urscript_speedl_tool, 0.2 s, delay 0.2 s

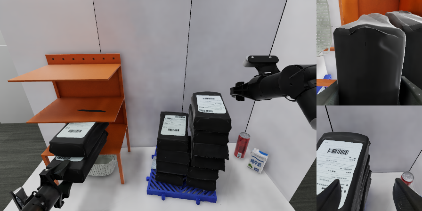R 278 204 492, -2 48 88, 100 -1 2, 55. L -302 429 378, 14 2 99, -1 -100 2, 57. Camera 683, 0 45 89, 100 1 0

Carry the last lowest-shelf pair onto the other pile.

speedl(in_tool([0.000, 0.000, 0.000, 0.00, 0.00, 0.00]), a=5) # right
rq_move(115) # right
speedl(in_tool([-0.097, -0.004, -0.056, 0.00, -0.29, 0.02]), a=5) # left
rq_move(212) # left
